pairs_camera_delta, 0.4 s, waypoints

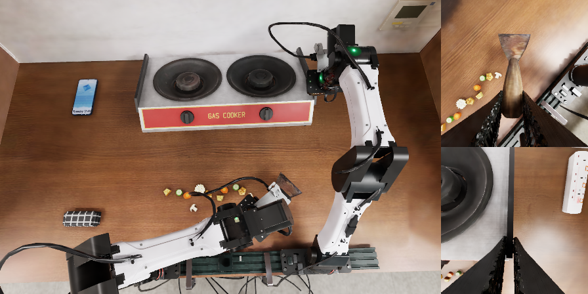R 289 -177 833, 0 5 100, 100 -4 0, 8. L 112 175 742, 34 3 94, 67 69 -26, 30. Camera 899, -1 -36 -93

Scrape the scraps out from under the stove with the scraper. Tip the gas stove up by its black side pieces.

R: position x=+0 y=+0 z=+0 grip=-8 | L: position x=-2 y=+2 z=+0 rotation rx=+0.2 ry=+0.5 rz=+0.1 grip=-30
